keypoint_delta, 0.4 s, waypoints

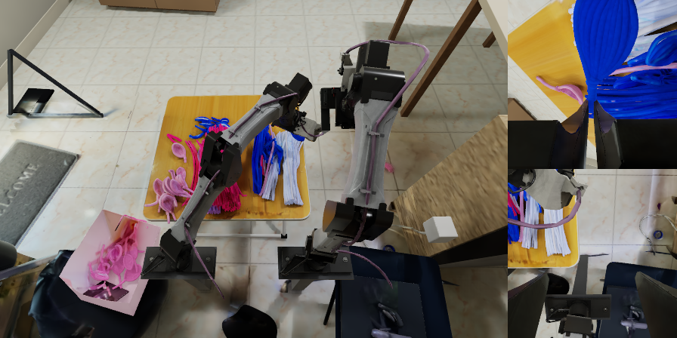R 218 589 460, 0 87 49, 100 -1 0, 87. L 86 792 640, 22 93 30, -49 37 -79, 5. Camera 914, -2 87 50, 100 2 0

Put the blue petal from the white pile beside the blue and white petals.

R500500500 L497486498505497508501499501
